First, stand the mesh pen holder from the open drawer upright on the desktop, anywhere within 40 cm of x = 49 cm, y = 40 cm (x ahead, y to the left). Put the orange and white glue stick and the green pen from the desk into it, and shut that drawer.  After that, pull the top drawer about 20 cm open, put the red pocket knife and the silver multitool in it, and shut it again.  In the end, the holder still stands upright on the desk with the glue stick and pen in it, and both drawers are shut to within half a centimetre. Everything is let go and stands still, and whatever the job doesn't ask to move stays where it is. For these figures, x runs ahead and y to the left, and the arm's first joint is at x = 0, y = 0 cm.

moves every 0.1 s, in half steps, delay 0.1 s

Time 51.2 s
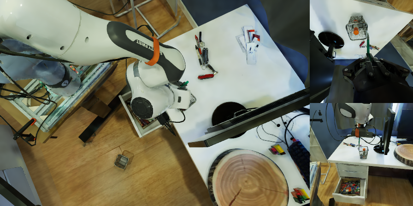C578 R536701307549576543440493580009e424575305

R550484498510492467492
R552480500510492467492
R549476503510492473492
R546472506510494478492
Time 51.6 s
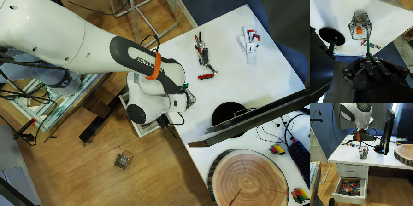C578 R538704305555571545438498578009e426576302

R544466511509494482492
R542464512510496484492
R540464512508496485492
R537464511508496485492
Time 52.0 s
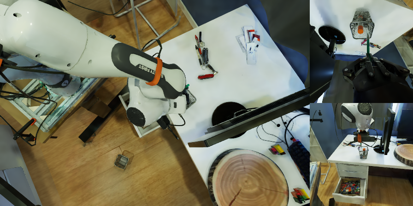C578 R539703305556569547437499578009e427577301

R532472507506498487492
R520482504506498492492
R509494501
hold
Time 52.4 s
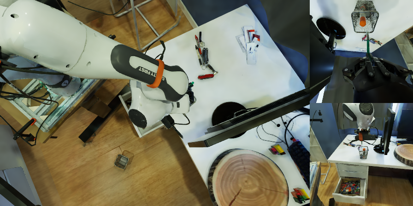C578 R543699306559564549436500577009e427577300

hold
hold
hold
hold
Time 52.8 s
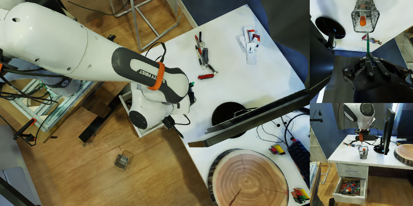C578 R543700306559564550436500577009e427577299

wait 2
R497520503
R497540505498498501492
R496560506
R497576503
R500592500
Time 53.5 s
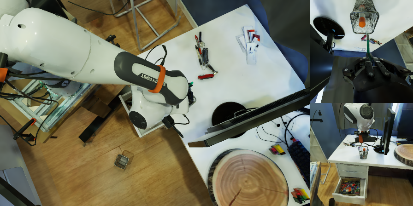C578 R542705307559563551435500576009e430579296

R505600496
R509580495
R511578494
R511572494
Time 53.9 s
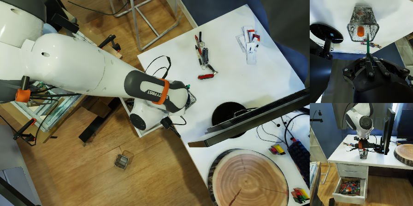C578 R542716307559562551435499576009e435585289

R510568497
R508564498495500504492
R506556498495500504492
R505550496495500504492
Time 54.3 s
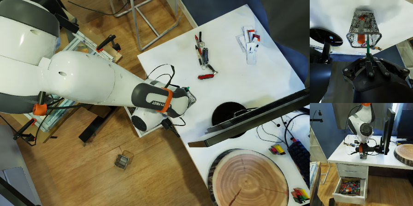C578 R542723307559562552435499576009e439590285

R505544496495500504492
R503540495495500504492
R503538495495502504492
R501536497493502504492
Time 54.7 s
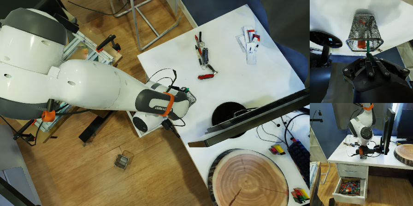C578 R543727307559562552435499576009e441593283

R501536497493500504492
R499532498493500504492
R501526497495500504492
R499522496495500504492
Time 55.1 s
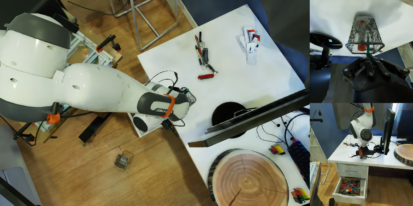C578 R543729307559562552435499576009e442594282

R499518496495500504492
R499516496493500504492
R499516496493500504492
R497514499495500504492
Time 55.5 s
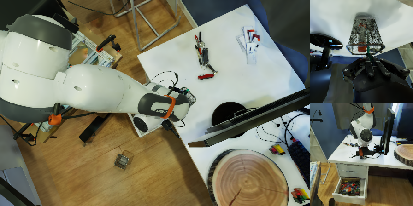C578 R543730307559563551435499576009e443595282

R498510501
R500506500
hold
hold
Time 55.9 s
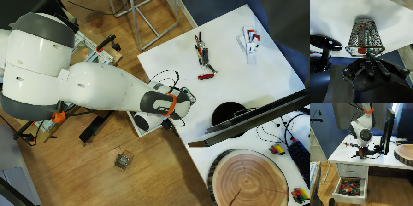C578 R543732307558565550435500576009e444595283

hold
hold
hold
hold
R498500501500500500522
